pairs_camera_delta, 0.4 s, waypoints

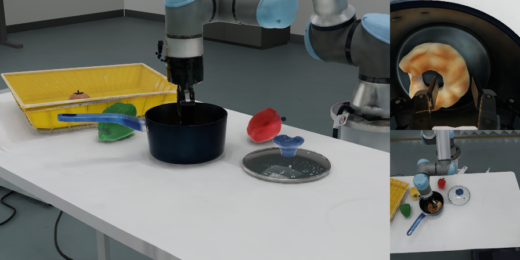R -18 7 1351, 2 95 32, -8 -32 94, 48. Camera 479, -1 -95 -32

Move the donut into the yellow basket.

position x=+0 y=+16 z=+5 grip=-1
